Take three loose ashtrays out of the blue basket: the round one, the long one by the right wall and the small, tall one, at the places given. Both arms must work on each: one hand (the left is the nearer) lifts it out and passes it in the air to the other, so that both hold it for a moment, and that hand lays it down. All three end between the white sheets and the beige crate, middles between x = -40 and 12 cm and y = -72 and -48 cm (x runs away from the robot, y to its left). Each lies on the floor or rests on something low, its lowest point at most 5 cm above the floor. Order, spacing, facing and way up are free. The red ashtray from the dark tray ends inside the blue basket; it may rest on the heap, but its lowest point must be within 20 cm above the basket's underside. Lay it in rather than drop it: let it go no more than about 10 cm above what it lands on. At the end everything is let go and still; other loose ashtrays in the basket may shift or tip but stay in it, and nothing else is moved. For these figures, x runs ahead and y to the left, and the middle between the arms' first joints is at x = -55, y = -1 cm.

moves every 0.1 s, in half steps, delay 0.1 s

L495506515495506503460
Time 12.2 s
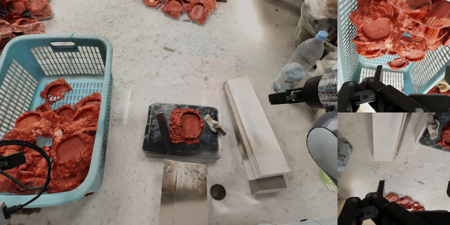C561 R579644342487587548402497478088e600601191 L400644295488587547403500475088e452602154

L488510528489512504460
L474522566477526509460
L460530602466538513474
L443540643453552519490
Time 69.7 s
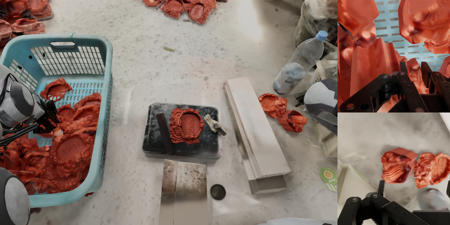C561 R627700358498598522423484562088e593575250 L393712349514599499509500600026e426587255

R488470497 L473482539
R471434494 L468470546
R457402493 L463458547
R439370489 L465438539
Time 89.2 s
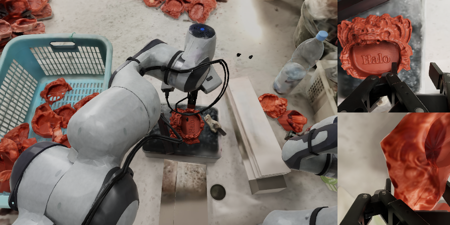C561 R632737340512597520414501550071e599581279 L521700370500600499514501599050e462603270

R500500500500500500517 L501548488
R500500498500500500511 L501564486
R499486496 L501564488
R497472493 L500560492
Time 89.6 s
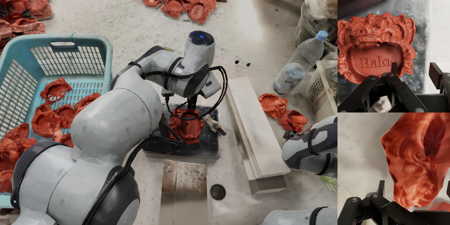C561 R632737340513597520414501550088e599581279 L522707369500600500514500599050e463604271

R496448491 L499548496
R494426489 L498538498
R490404488 L498528498
R486388489 L498524498
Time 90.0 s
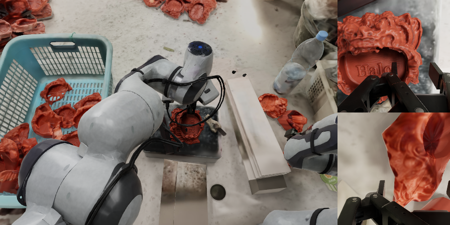C561 R633733341513597520413501550088e598579274 L522715368500600499514501599050e463607272

R481368492 L498514498
R477356495 L498508498
R472348498
R467344503
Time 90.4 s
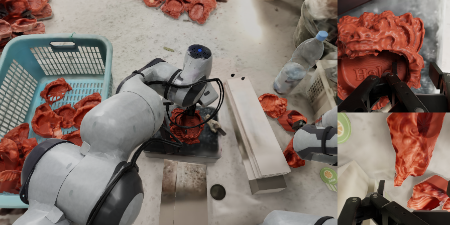C561 R634717342514597519414503551088e593575256 L522718368500600499514501599050e464607273

R464360505
R464378505
R465410503503500507500
R465436501500500508500
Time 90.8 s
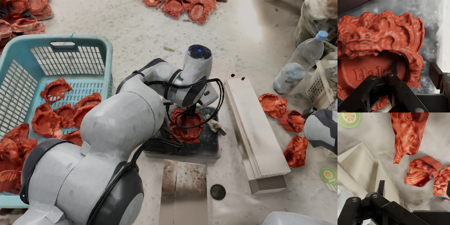C561 R633697344516597520414504550088e587576237 L522718368500600499514501599050e464608273

R464464498500500510500
R464482496500500510500
R466490497500500510500
R466494497500500510500
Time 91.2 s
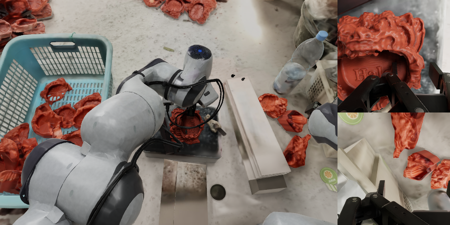C561 R633692344516597520414504551088e586577232 L522718368500600499514501599050e464608273

R466494497500500510500
R466494497500500510500
R466494497500498510500
R466494497500498510500
R472492496500498508500
R477490495501498506500
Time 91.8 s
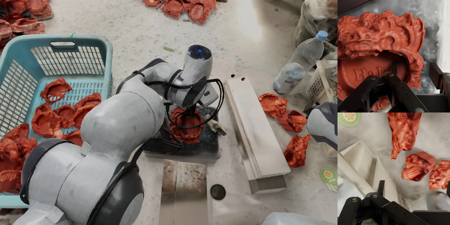C561 R632692344515597520414503551088e586577232 L522718368500600499514501599050e464607273

R479490493501498506500
R478490495501498506500
R478492495501498506500
R480492496501498506500
R480492496501498506500
R478492495501498506500
